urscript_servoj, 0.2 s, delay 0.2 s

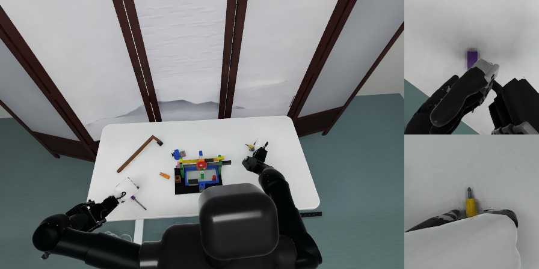R joints 76 5 -70 30 26 -24 -17, 607 -267 15, 43 37 -82, 73 -68 8, 34, tips -18 136 187, -13 183 189, -25 143 149, -46 148 144, -68 151 138. L joints -80 73 44 -97 127 25 9, 341 385 44, 1 1 -100, 75 -67 0, 35, tips 44 115 189, 44 187 194, 49 130 149, 69 134 140, 89 138 129. Camera -104 41 1182, 57 -2 -82, -4 -100 -1
servoj([1.3281, 0.0875, -1.2186, 0.5166, 0.4540, -0.4249, -0.3011]) # right
rq_move(163) # right
set_thumb([-0.018, 0.136, 0.187]) # right
set_index([-0.013, 0.183, 0.189]) # right
set_middle([-0.025, 0.143, 0.149]) # right
set_ring([-0.046, 0.148, 0.144]) # right
set_little([-0.068, 0.151, 0.138]) # right
servoj([-1.4035, 1.2723, 0.7659, -1.6999, 2.2133, 0.4416, 0.1528]) # left
rq_move(163) # left
set_thumb([0.044, 0.115, 0.189]) # left
set_index([0.044, 0.187, 0.194]) # left
set_middle([0.049, 0.130, 0.149]) # left
set_ring([0.069, 0.134, 0.140]) # left
set_little([0.089, 0.138, 0.129]) # left

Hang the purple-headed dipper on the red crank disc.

servoj([1.3269, 0.0906, -1.2209, 0.5163, 0.4540, -0.4250, -0.3014]) # right
rq_move(255) # right
set_thumb([-0.018, 0.143, 0.184]) # right
set_index([-0.014, 0.176, 0.188]) # right
rq_move(147) # left
set_thumb([0.044, 0.116, 0.189]) # left
set_middle([0.049, 0.130, 0.148]) # left
